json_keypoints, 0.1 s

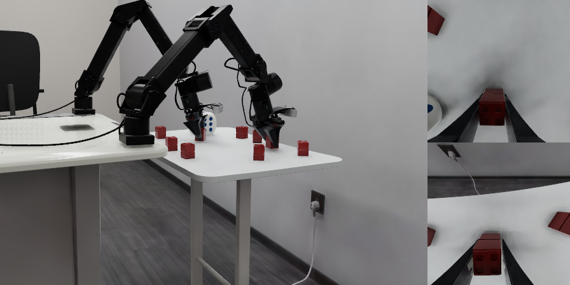R 498 -131 20, 32 -2 -95, -4 -100 1, 31. L 348 85 21, 24 -20 -95, -65 -76 0, 31. Camera -336 -1368 290, 44 88 -18, 89 -45 1
{"right": {"points": [459.8, -129.2, 133.7, 499.1, -106.1, 19.9, 497.3, -156.7, 20.2]}, "left": {"points": [319.7, 108.7, 134.6, 331.9, 65.3, 20.5, 365.0, 103.8, 20.7]}}

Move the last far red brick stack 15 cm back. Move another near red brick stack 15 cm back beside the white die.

{"right": {"points": [459.3, -129.3, 129.3, 498.8, -109.5, 15.6, 497.5, -153.3, 16.0]}, "left": {"points": [319.4, 108.3, 130.9, 334.5, 66.7, 17.3, 363.5, 99.8, 17.5]}}
